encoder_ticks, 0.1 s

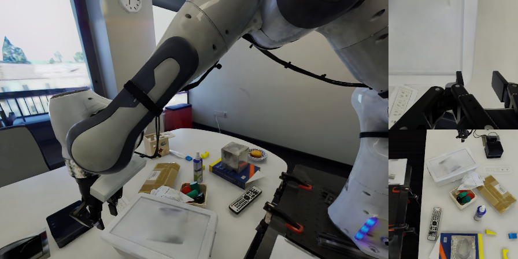R joints 32 45 8 -91 -9 135 23, 545 440 211, 1 0 -100, -34 94 -1, 42. Camera 148 523 591, 60 -71 -36, -77 -64 -2
2412,2555,2141,1014,1942,3588,2310,42

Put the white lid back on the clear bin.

2407,2548,2145,1006,1943,3586,2304,42
